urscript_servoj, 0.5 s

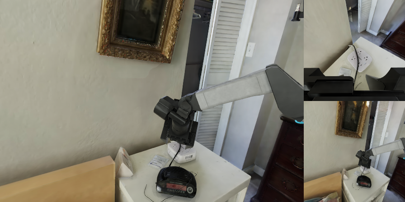R joints -3 158 129 -41 42 69, 565 -115 99, 22 -68 -70, -97 -22 -9, 73. Camera 370 513 506, 42 -84 -33, -88 -47 6
servoj([-0.0550, 2.7497, 2.2445, -0.7162, 0.7319, 1.1988])
rq_move(2)

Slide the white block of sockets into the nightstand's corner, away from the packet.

servoj([-0.0649, 2.7944, 2.2633, -0.7272, 0.7625, 1.2390])
